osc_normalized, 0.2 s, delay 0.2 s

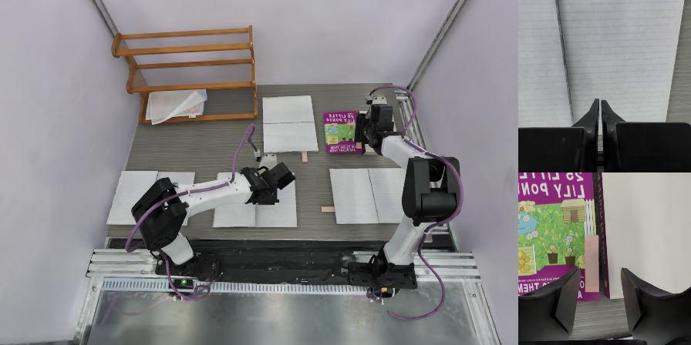R 483 -291 80, 76 -6 -65, -3 -100 6, 42. L 222 57 68, 49 -4 -87, 2 -100 5, 0. Camera -154 23 949, 47 7 -88, 6 -100 -5

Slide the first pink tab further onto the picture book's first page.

[-0.009, -0.002, -0.046, -0.002, 0.003, 0.017, 0.05, 0.000, 0.000, 0.000, 0.000, 0.000, 0.000, 1.00]
